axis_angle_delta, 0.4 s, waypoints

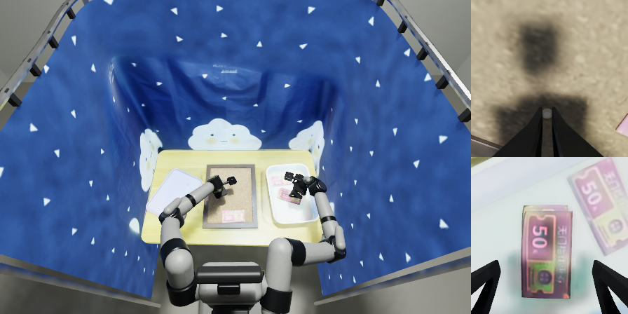R 504 -337 93, 14 40 -90, 94 -35 -1, 82. L 507 61 35, 6 -13 -99, -89 -46 1, 8. Camera -112 -25 1343, 56 0 -83, -2 -100 -1

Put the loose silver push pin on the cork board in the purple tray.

right position: 0.0 0.0 0.0; gripper: 8.3
left position: 2.9 15.0 0.3; rotation: -0.32 -0.23 -0.92 3.7; gripper: 0.3
